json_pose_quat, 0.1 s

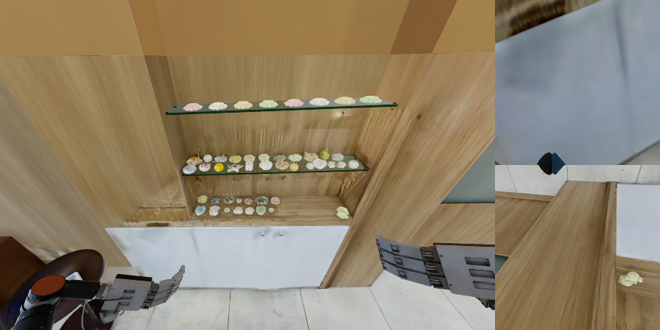R 381 -545 177, 63 -53 -57, -65 -76 -1, 140, tips -102 -33 150, -162 -199 128, -133 -217 126, -104 -236 124. L 462 429 -75, 89 27 -37, 28 -96 -4, 145, tips -105 36 147, -157 205 127, -127 221 126, -95 235 127. Base. Camera 122 1 691, 85 1 -53, 1 -100 -1
{"right": {"position": [0.381, -0.545, 0.177], "rotation": [0.158, 0.829, -0.309, 0.438], "gripper": 0.140, "thumb": [-0.102, -0.033, 0.150], "index": [-0.162, -0.199, 0.128], "middle": [-0.133, -0.217, 0.126], "ring": [-0.104, -0.236, 0.124]}, "left": {"position": [0.462, 0.429, -0.075], "rotation": [0.094, -0.821, -0.105, -0.553], "gripper": 0.145, "thumb": [-0.105, 0.036, 0.147], "index": [-0.157, 0.205, 0.127], "middle": [-0.127, 0.221, 0.126], "ring": [-0.095, 0.235, 0.127]}, "base": [0.000, 0.000, 0.000]}

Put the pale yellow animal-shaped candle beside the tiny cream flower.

{"right": {"thumb": [-0.102, -0.034, 0.149], "index": [-0.163, -0.199, 0.128], "middle": [-0.134, -0.218, 0.125], "ring": [-0.105, -0.236, 0.123]}}
